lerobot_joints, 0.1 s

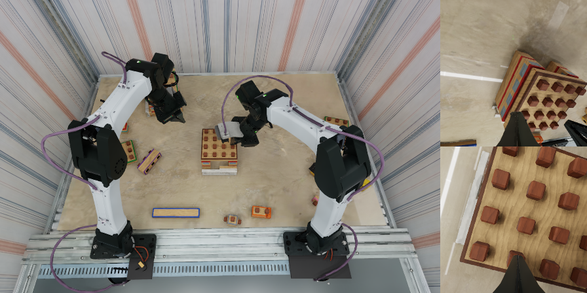R joints 31 107 86 -56 -22 -74, 313 -52 116, -1 44 -90, 96 26 11, 0. L joints -18 117 111 -77 22 -41, 383 121 160, 1 -38 -93, 39 -85 35, 0. Camera -113 -6 845, 49 0 -87, -2 -100 -1
{"right_j1.pos": 30.6, "right_j2.pos": 106.8, "right_j3.pos": 86.0, "right_j4.pos": -56.4, "right_j5.pos": -22.4, "right_j6.pos": -74.0, "right_grip.pos": 0, "left_j1.pos": -17.7, "left_j2.pos": 117.1, "left_j3.pos": 111.2, "left_j4.pos": -76.6, "left_j5.pos": 21.5, "left_j6.pos": -41.5, "left_grip.pos": 0}

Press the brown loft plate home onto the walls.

{"right_j1.pos": 30.5, "right_j2.pos": 103.8, "right_j3.pos": 87.5, "right_j4.pos": -62.4, "right_j5.pos": -19.8, "right_j6.pos": -82.4, "right_grip.pos": 0, "left_j1.pos": -24.5, "left_j2.pos": 123.0, "left_j3.pos": 117.4, "left_j4.pos": -78.5, "left_j5.pos": 14.0, "left_j6.pos": -55.0, "left_grip.pos": 0}
